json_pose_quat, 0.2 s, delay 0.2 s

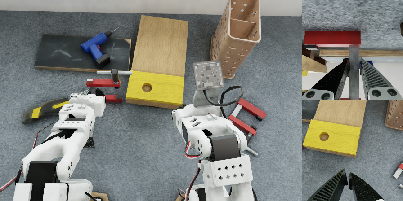R 182 -90 165, 65 9 -76, 18 -98 4, 0. L 251 132 48, 74 2 -67, -3 100 -1, 11. Camera 3 5 560, 42 -3 -91, 3 -100 5
{"right": {"position": [0.182, -0.090, 0.165], "rotation": [0.012, -0.932, -0.094, -0.349], "gripper": 0.000}, "left": {"position": [0.251, 0.132, 0.048], "rotation": [0.407, -0.016, 0.913, 0.002], "gripper": 0.011}}

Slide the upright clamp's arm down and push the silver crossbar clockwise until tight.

{"right": {"position": [0.182, -0.091, 0.147], "rotation": [0.011, -0.939, -0.094, -0.332]}, "left": {"position": [0.250, 0.132, 0.047], "gripper": 0.000}}
